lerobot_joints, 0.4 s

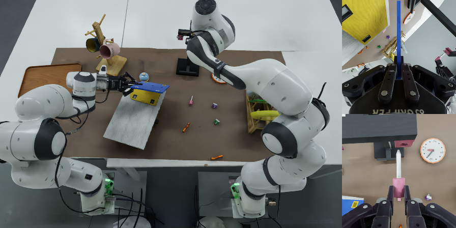R joints -5 4 37 -91 -17 109 46, 572 -122 358, 33 -5 -94, -15 -99 0, 17. L joints -20 -10 9 -143 -84 114 -3, 466 178 203, 15 -93 -33, 71 -14 69, 8. Camera -168 -4 1145, 44 1 -90, 2 -100 0
{"right_j1.pos": -4.8, "right_j2.pos": 3.9, "right_j3.pos": 37.0, "right_j4.pos": -91.3, "right_j5.pos": -17.3, "right_j6.pos": 108.8, "right_j7.pos": 46.4, "right_grip.pos": 20, "left_j1.pos": -20.2, "left_j2.pos": -10.4, "left_j3.pos": 9.2, "left_j4.pos": -143.4, "left_j5.pos": -83.6, "left_j6.pos": 113.6, "left_j7.pos": -2.7, "left_grip.pos": 9}

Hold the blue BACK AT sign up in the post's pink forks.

{"right_j1.pos": -4.8, "right_j2.pos": 3.9, "right_j3.pos": 37.0, "right_j4.pos": -91.3, "right_j5.pos": -17.3, "right_j6.pos": 108.8, "right_j7.pos": 46.4, "right_grip.pos": 0, "left_j1.pos": -24.7, "left_j2.pos": 9.2, "left_j3.pos": 3.9, "left_j4.pos": -116.0, "left_j5.pos": -78.4, "left_j6.pos": 114.6, "left_j7.pos": -36.8, "left_grip.pos": 0}
